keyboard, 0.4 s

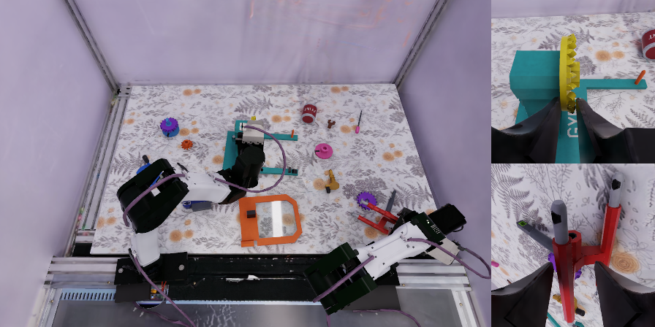R 443 893 320, 33 88 35, -49 48 -73, 44. L 10 809 576, 7 12 99, 100 0 -7, 14. Camera 965, -1 86 51, 100 1 0

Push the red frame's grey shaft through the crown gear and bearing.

R> x1 L> x14
